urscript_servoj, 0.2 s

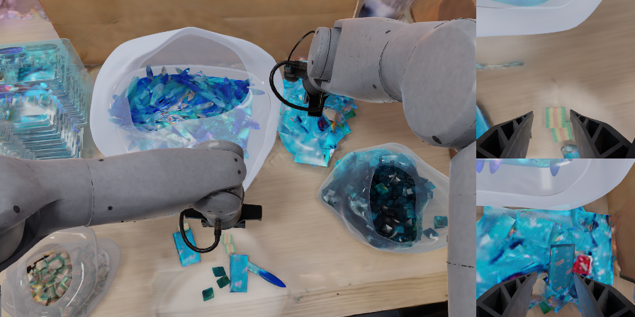R joints 19 -78 -81 -66 91 11 16, 607 -248 144, 45 -6 -89, 85 -29 45, 30. L joints 10 -79 27 -83 -159 20 58, 360 -27 42, 3 -1 -100, -18 -98 0, 30. Camera 97 -15 843, 46 -7 -88, -14 -99 0
servoj([0.3338, -1.3652, -1.4145, -1.1536, 1.5881, 0.1987, 0.2707]) # right
rq_move(162) # right
servoj([0.1727, -1.3747, 0.4668, -1.4566, -2.7755, 0.3496, 1.0039]) # left
rq_move(162) # left

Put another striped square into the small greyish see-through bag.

rq_move(165) # right
servoj([0.1804, -1.3831, 0.4634, -1.4472, -2.8106, 0.3510, 1.0248]) # left
rq_move(159) # left
